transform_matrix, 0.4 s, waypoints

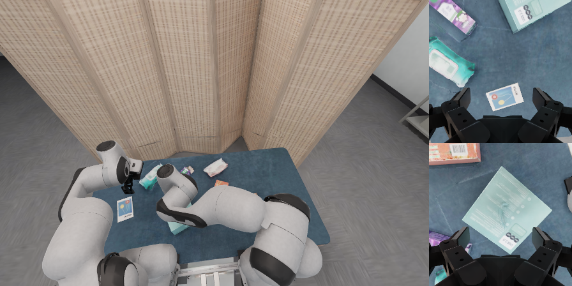R 275 152 229, 0 0 -100, -91 42 0, 85. L 356 379 295, -2 1 -100, -100 2 2, 85. Camera -78 -17 1147, 63 -4 -77, -6 -100 1
right matrix: -0.422 -0.906 -0.003 0.275 -0.907 0.422 0.001 0.152 0.000 0.003 -1.000 0.229; gripper: 0.085
left matrix: -0.018 -1.000 -0.016 0.356 -1.000 0.018 0.009 0.379 -0.008 0.016 -1.000 0.295; gripper: 0.085

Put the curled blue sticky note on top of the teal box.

done
